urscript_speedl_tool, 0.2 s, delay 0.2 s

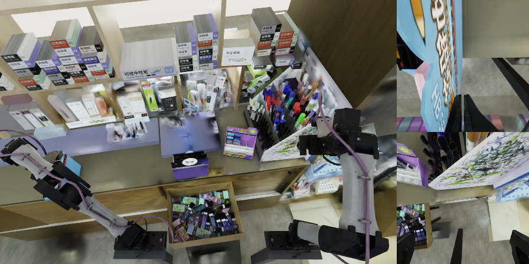R 395 697 408, -1 87 49, 100 1 0, 90. L -621 860 359, 1 100 -1, 99 -1 12, 2. Camera 1016, -2 83 56, 100 3 0

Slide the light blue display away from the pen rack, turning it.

speedl(in_tool([0.000, 0.000, 0.000, 0.00, 0.00, 0.00]), a=5) # right
rq_move(0) # right
speedl(in_tool([0.000, -0.001, 0.001, -0.01, -0.02, 0.00]), a=5) # left
rq_move(170) # left
